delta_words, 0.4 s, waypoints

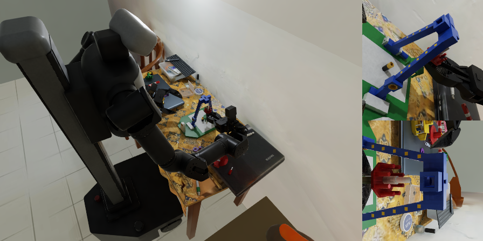R 156 858 822, -49 30 82, 86 -1 52, 10. L -1 853 885, 91 38 -16, -33 44 -83, 92. Camera 959, 0 74 67, 100 0 0

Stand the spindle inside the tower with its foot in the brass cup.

R left 2 up 2 away 6 tipaway 0 close 10
